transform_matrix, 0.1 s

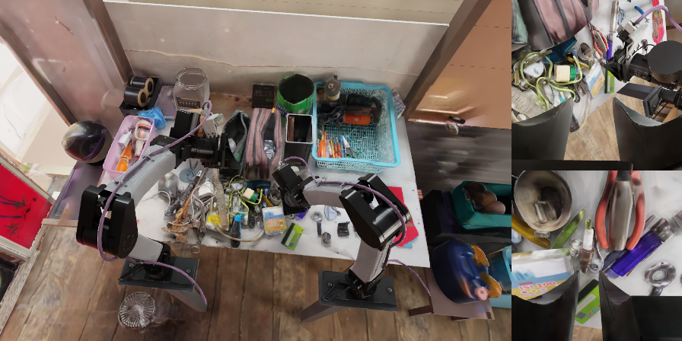R 248 -92 42, 34 8 -94, 26 -97 1, 21. L 300 114 234, 36 -71 -61, -32 -70 64, 45. Camera -179 7 1031, 50 3 -86, 9 -100 2
right matrix: 0.904 0.255 0.342 0.248 0.243 -0.967 0.078 -0.092 0.351 0.013 -0.936 0.042; gripper: 0.021
left matrix: 0.878 -0.319 0.357 0.300 0.034 -0.702 -0.711 0.114 0.478 0.637 -0.605 0.234; gripper: 0.045

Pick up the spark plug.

right matrix: 0.899 0.263 0.349 0.252 0.244 -0.965 0.099 -0.088 0.363 -0.004 -0.932 0.043; gripper: 0.022
left matrix: 0.878 -0.319 0.357 0.300 0.034 -0.703 -0.711 0.114 0.478 0.636 -0.606 0.234
